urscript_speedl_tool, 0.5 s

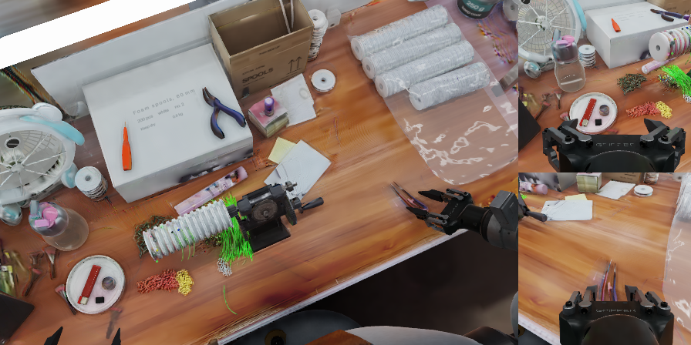R 339 1002 303, -53 71 47, 66 0 75, 43. L -299 902 38, 1 64 77, 100 0 -2, 101. Camera 1018, 0 94 35, 100 0 0

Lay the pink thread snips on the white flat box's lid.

speedl(in_tool([0.003, 0.000, 0.003, 0.00, 0.01, -0.01]), a=5) # right
rq_move(255) # right
speedl(in_tool([0.000, 0.000, 0.000, 0.00, 0.00, 0.00]), a=5) # left
rq_move(1) # left
